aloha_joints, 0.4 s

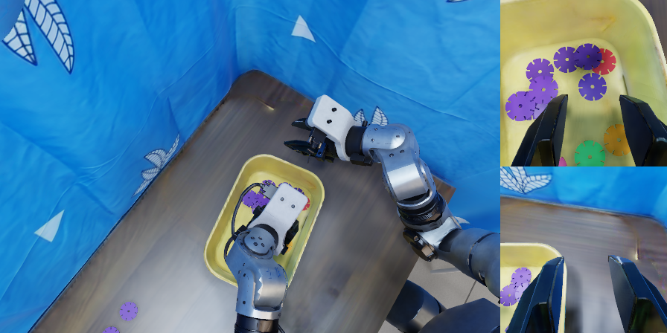R joints -34 -13 -17 -33 -32 80 60, 339 -200 145, 82 19 -54, 22 -98 -1, 32. L joints -69 16 -53 14 -17 52 -45, 276 -94 57, 0 -62 -78, -100 -1 2, 41. Camera 246 49 755, 19 -25 -95, -80 -60 0
[-1.204, 0.288, -0.932, 0.236, -0.303, 0.902, -0.793, 0.50, -0.599, -0.228, -0.296, -0.569, -0.559, 1.400, 1.051, 0.39]

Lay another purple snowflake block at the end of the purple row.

[-1.152, 0.167, -0.983, 0.500, -0.244, 0.694, -0.749, 0.50, -0.599, -0.228, -0.296, -0.569, -0.559, 1.400, 1.051, 0.39]
